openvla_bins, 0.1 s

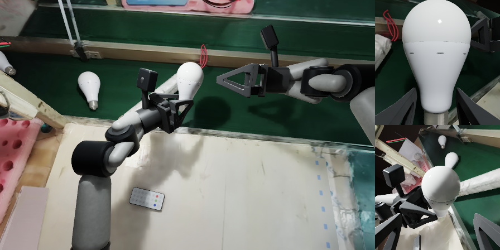R 87 -108 470, -96 -8 27, 28 -26 92, 81. L -10 -62 514, 74 -44 51, 67 36 -65, 44. Camera 564, -2 -39 -92

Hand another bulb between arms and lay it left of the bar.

144 133 123 128 128 128 234 114 124 133 120 115 122 0
